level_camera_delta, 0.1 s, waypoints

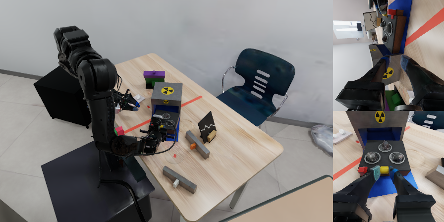R -27 768 714, 24 36 90, 97 -1 -26, 18. L -155 747 832, 88 41 -23, -41 91 4, 22. Camera 825, 0 68 73, 100 0 0

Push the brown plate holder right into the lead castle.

R486502507500498501482 L500500500501500500499
